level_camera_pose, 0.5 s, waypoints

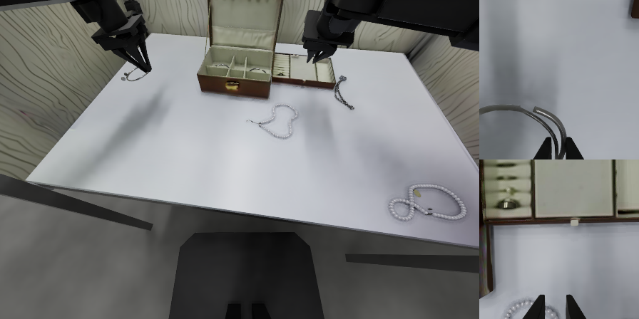R 191 232 444, 3 91 41, 98 5 -19, 13. L -245 241 420, 20 98 0, 98 -20 -9, 9. Base. Camera 361, 0 86 50, 100 0 0
R548558361503591541598505481013 L439560355520598500598480491009 B500500500

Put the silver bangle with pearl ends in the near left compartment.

R559558356508591540598500480012 L450560360527596500595474486000 B500500498
